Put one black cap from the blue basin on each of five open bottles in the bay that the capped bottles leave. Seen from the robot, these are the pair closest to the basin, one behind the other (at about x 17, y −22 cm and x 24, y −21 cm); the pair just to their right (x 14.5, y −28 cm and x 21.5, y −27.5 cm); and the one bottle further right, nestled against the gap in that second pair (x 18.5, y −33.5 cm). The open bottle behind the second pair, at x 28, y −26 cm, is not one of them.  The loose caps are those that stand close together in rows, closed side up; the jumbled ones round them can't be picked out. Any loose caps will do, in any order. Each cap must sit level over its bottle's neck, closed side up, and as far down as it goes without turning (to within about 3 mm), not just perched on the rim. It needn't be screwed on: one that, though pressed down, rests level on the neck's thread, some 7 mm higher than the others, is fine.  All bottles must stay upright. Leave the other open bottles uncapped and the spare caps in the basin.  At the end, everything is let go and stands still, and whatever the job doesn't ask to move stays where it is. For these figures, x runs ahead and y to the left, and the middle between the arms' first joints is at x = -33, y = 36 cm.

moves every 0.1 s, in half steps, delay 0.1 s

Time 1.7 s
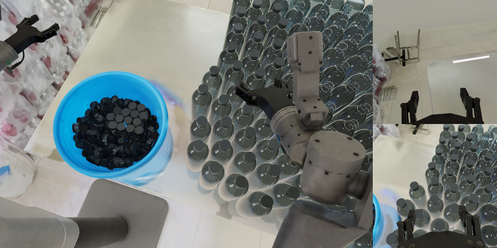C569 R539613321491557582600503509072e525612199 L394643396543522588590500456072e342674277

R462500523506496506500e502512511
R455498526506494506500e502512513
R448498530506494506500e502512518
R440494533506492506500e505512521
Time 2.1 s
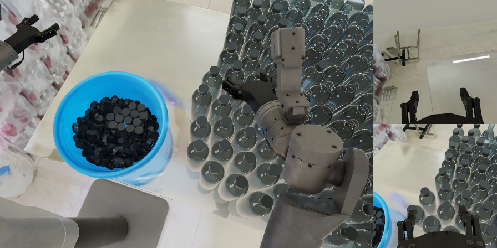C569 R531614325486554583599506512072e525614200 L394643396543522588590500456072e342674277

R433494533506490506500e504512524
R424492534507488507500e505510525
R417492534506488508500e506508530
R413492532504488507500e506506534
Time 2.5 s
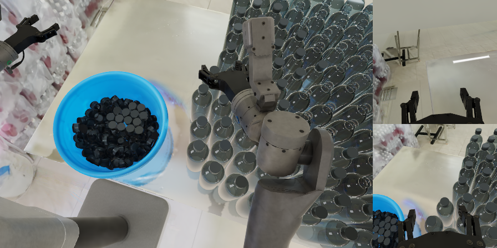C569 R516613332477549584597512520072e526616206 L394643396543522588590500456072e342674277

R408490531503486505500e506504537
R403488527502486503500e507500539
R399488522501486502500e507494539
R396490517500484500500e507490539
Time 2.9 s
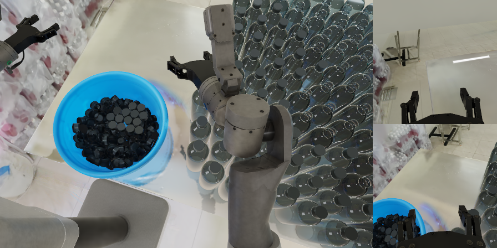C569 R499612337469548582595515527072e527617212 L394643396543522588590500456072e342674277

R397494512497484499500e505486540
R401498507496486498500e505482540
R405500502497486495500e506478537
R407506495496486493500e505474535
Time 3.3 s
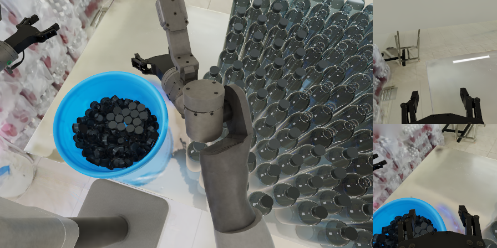C569 R480612339461550578592516536072e528614219 L394643396543522588590500456072e342674277

R416510489493488490500e503470534
R425514485492490488500e502466532
R433518483492490488500e502464528
R442522479491492487500e501464523
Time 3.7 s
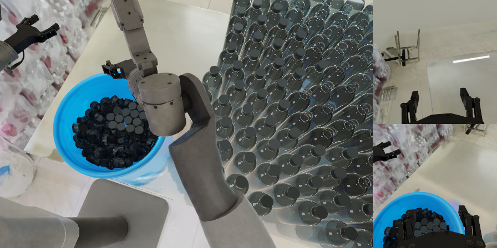C569 R464615337459557571590513542072e529608226 L394643396543522588590500456072e342674277

R453524476490494485500e499464520
R463524477492496484500e500464517
R473524477493496486500e498464511
R480524477493498486500e498466508
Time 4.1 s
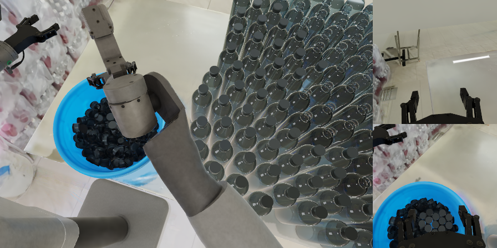C569 R454622332462566565589507544072e529600230 L394643396543522588590500456072e342674277

R488522479493500486500e497468507
R489520481494498487500e497472507
R494518484493500490500e498476504
R498514487494500492500e497482502
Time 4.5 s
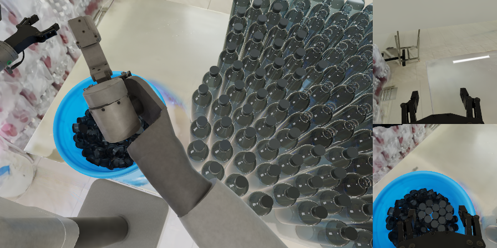C569 R453626328468573561590502544072e528595231 L394643396543522588590500456072e342674277

R499510491498500494500e498486501
R500506493e499492498
R499504496e500496500
hold
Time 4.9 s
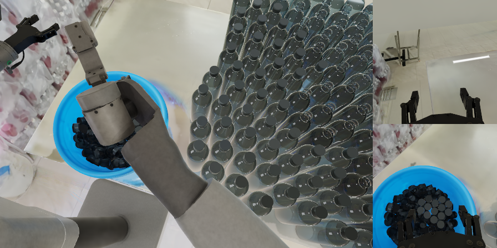C569 R453628327470574560590500544072e528593231 L394643396543522588590500456072e342674277

hold
hold
hold
R495516503499500498464
R490532507496502498464
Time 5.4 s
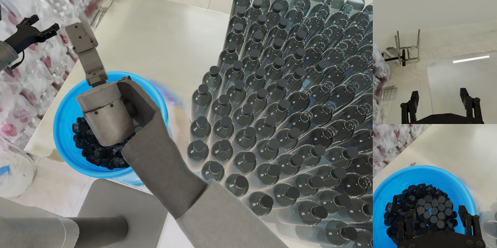C569 R453628327471574561590500544067e528593231 L394643396543522588590500456072e342674277

R484556508494502499474
R480570509496502498492
R477578508
R476578507494500499500
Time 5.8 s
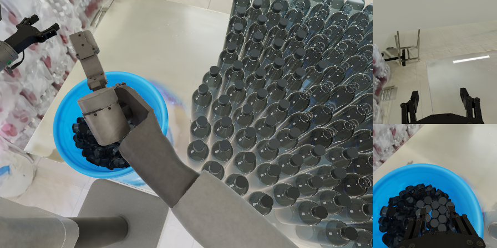C569 R450640330473575561591499542037e527595236 L394643396543522588590500456072e342674277

R478578507492502498500e491510537
R480576509492502498500e491510540
R481576511494502499500
R481576511494502499500
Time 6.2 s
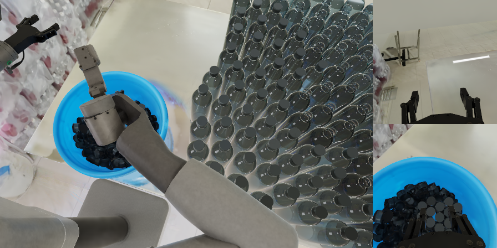C569 R445654332474577559591499541037e525598244 L394643396543522588590500456072e342674277

R481576508492504498500
R484568508491504497500
R486558507492504496500
R489546505493504497500
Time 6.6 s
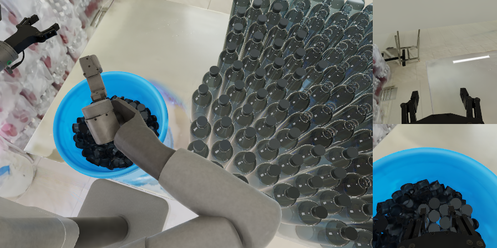C569 R442667334478580556592499538037e523601251 L394643396543522588590500456072e342674277

R492532503
R497526502493504497500
R498526501491506497500
R496524501492506498500
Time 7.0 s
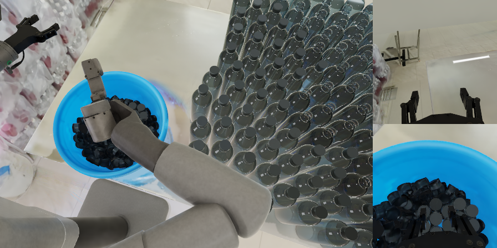C569 R441671335480582553593500536037e521603255 L394643396543522588590500456072e342674277

R498520501493504497500
R498518501493504497500
R498516501493504497500
R498516501494504499500
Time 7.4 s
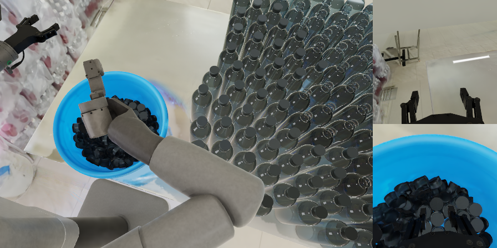C569 R441675335483585549594500533037e519603259 L394643396543522588590500456072e342674277

R498516501494504499500
R500512500
R497506499
hold
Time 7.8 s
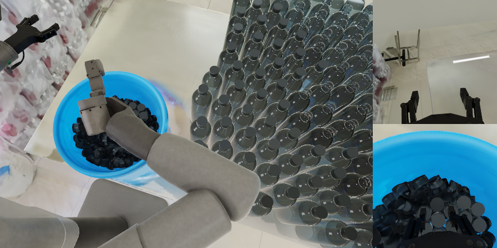C569 R441677335484587548595500531037e518604261 L394643396543522588590500456072e342674277

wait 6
R501504504
R500508507
R498510508
R496510508
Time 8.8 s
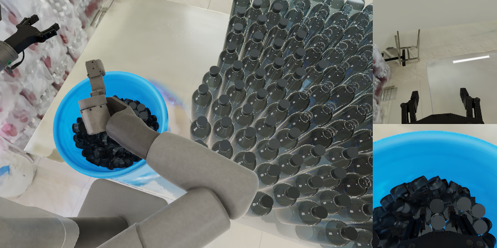C569 R441678336485587547595500531037e517604261 L394643396543522588590500456072e342674277

R497510507
R497510507
R498510508
R497510509
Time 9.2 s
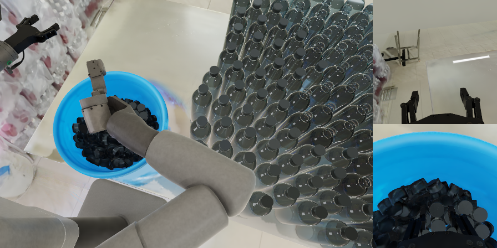C569 R440680338485587547595500531037e516605263 L394643396543522588590500456072e342674277

R497510509
R497510509
R497510509
R498512504
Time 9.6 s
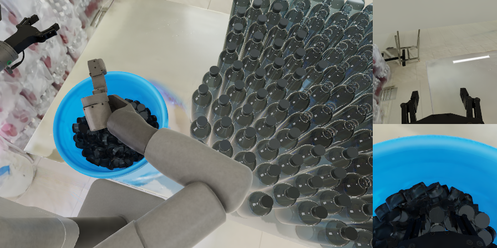C569 R440682340485587547595500531037e515606264 L394643396543522588590500456072e342674277

R498512501
R499512498
R499512498
R499514498
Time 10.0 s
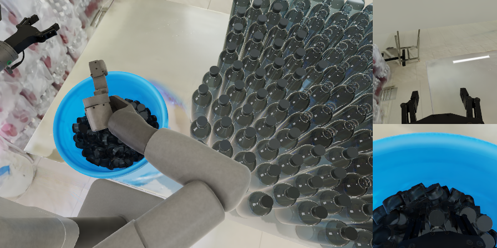C569 R440685340485587547595500531037e515608264 L394643396543522588590500456072e342674277

R497510499
R498508501
R498506501
R501504497
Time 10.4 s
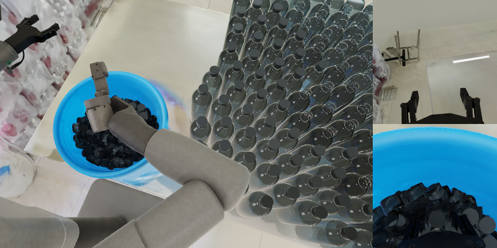C569 R440686340485587547595500531037e515608264 L394643396543522588590500456072e342674277

R500500493
R500500493
R501500494
R503500498501500497477
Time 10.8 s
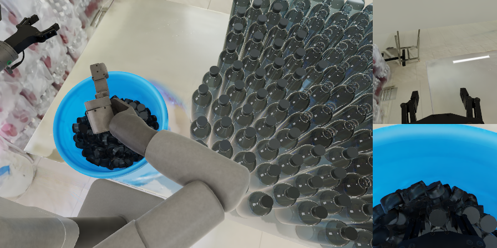C569 R440687339484587547595500531037e515609264 L394643396543522588590500456072e342674277

R502500499501500497477
R499498498500500500485
R499498498500498500486
R500498500500500500486
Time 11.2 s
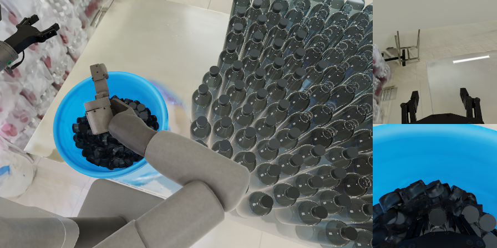C569 R440687339485587547595500531029e515608264 L394643396543522588590500456072e342674277

R501498502500500500486
hold
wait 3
R500486500503500501490
R500472500504500502490
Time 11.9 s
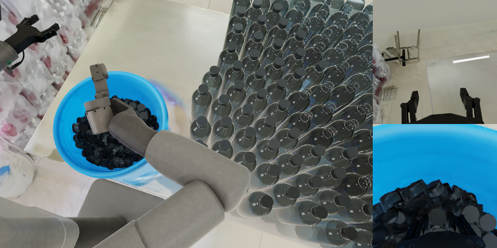C569 R440686339485587547595499531029e515608264 L394643396543522588590500456072e342674277

R500454500507502503490
R501442502508502502490
R506416501512502504490
R514394500515504504490
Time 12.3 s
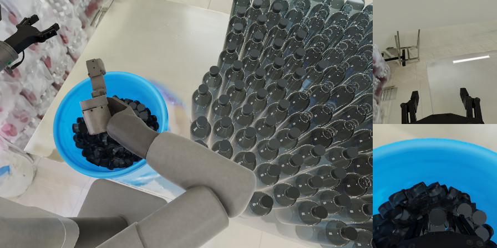C569 R441675339484584552595500530029e518604260 L394643396543522588590500456072e342674277

R531384499517504503490
R541384496517504503490
R556388494518506505490
R562392492518504505490
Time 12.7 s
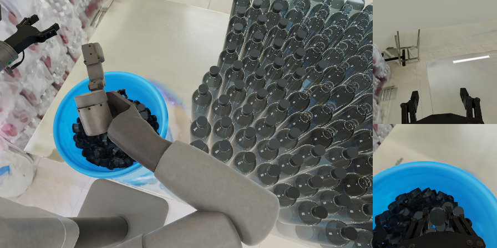C569 R449652338483577561596500526029e524598248 L394643396543522588590500456072e342674277

R569408487514506503490
R573420487514506503490
R571442484511506502490
R571458484508506502490
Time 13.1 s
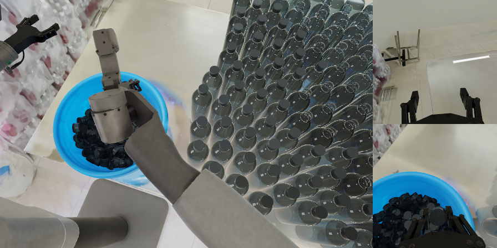C569 R463637335484571569597500523029e528596231 L394643396543522588590500456072e342674277

R564466484506504501490
R566474484506506501490
R571482484504508502490
R571488481504506502490
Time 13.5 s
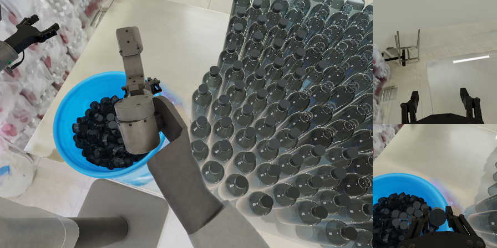C569 R474632332486569571598500520029e529597219 L394643396543522588590500456072e342674277

R571492481503506501490
R573498480501508502490
R571502481501506502490
R573504480501506502490
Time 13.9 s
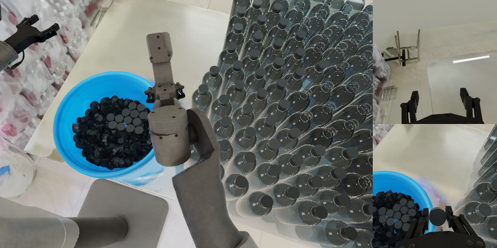C569 R488630328488567573599500517029e528599207 L394643396543522588590500456072e342674277

R573504480501508502490
R572504478501508502490
R572506478500506500490
R574508477500506500490
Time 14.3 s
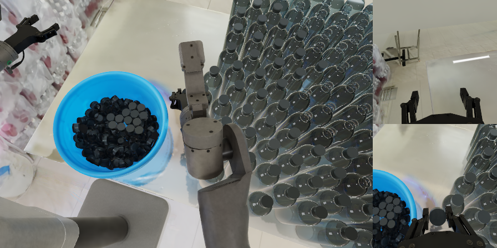C569 R505630324491566575599499513029e525601197 L394643396543522588590500456072e342674277

R572508478501506502490
R572506478501506502490
R573506480501508502490
R571506481501508502490
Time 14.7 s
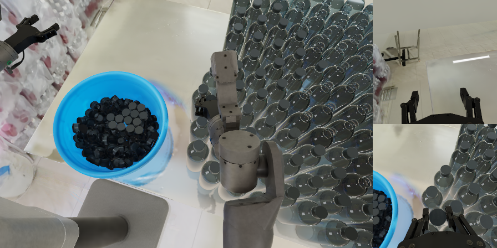C569 R517631320493565576600499510029e523602191 L394643396543522588590500456072e342674277

R570508479501506502490
R572506478501506502490
R574506477501506502490
R573506480501506502490
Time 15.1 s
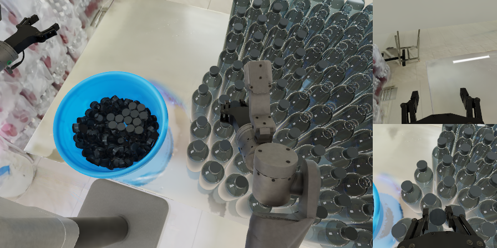C569 R533631316496564577600500506029e521603187 L394643396543522588590500456072e342674277

R573506480500508500490
R572504478500506500490
R570502479501506502490
R575504479501508502490
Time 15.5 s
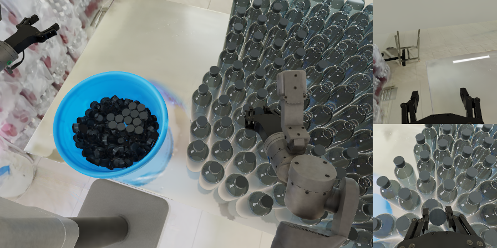C569 R547632312499563577600500502029e520603186 L394643396543522588590500456072e342674277

R573504480503506501490
R573504480503506501490
R571506481
R565506482500506500490
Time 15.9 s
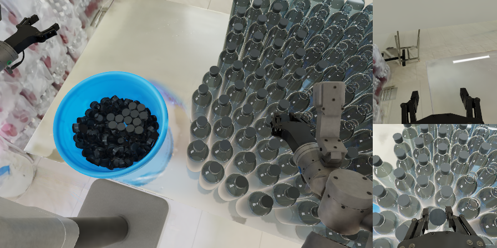C569 R560632308501562578600500498029e520602187 L394643396543522588590500456072e342674277

R541502489
R533502492
R533502492500500500490
R537502490500504500490
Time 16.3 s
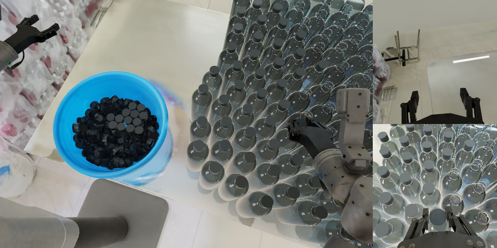C569 R571633305504562578600500496029e521602189 L394643396543522588590500456072e342674277

R529502493
R522502497
R518502498
R513502498501502502490
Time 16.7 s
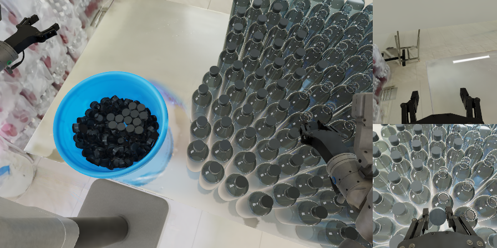C569 R576633303505562578600500494029e522601190 L394643396543522588590500456072e342674277

R512502497
R512502497
R512504497
R512504499
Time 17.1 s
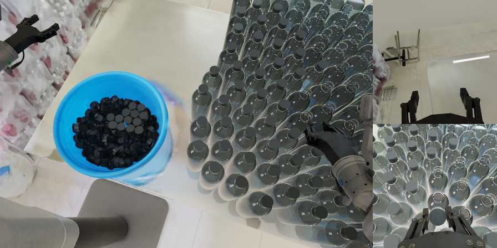C569 R578633303505561579600501493029e522601191 L394643396543522588590500456072e342674277

R506502501
hold
hold
hold
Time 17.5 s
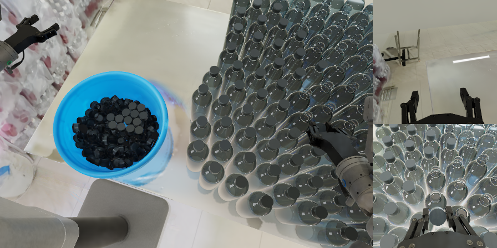C569 R579633303505561579600501493029e523601191 L394643396543522588590500456072e342674277

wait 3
R499504506501500497490
R499506510
R499508510
R501508509
R504510509
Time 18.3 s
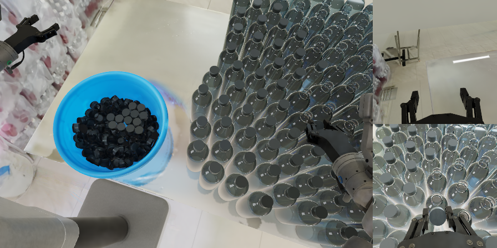C569 R579634305506561579600499493029e523601192 L394643396543522588590500456072e342674277

R504510509
R502510511
R502508511
R503508508
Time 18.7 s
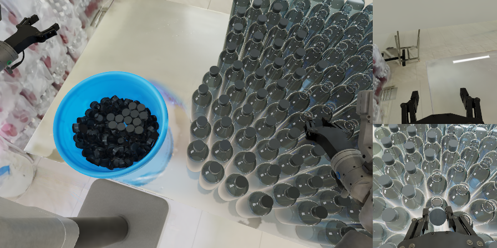C569 R579635307506561579600499493029e524601194 L394643396543522588590500456072e342674277

R503508508
R504510509
R502510511
R502508511
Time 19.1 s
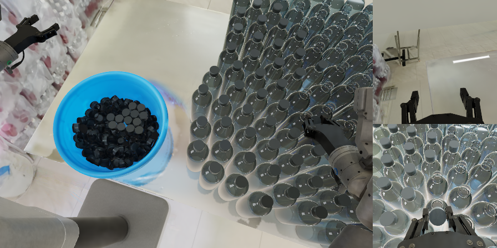C569 R579636309506561579600499493029e524601195 L394643396543522588590500456072e342674277

R502508511
R504508509
R503510508
R503512508
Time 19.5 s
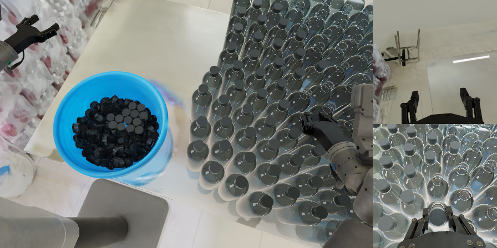C569 R579637311506561579600499493029e525601197 L394643396543522588590500456072e342674277

R503514508
R503510505
R503508505
R503510508
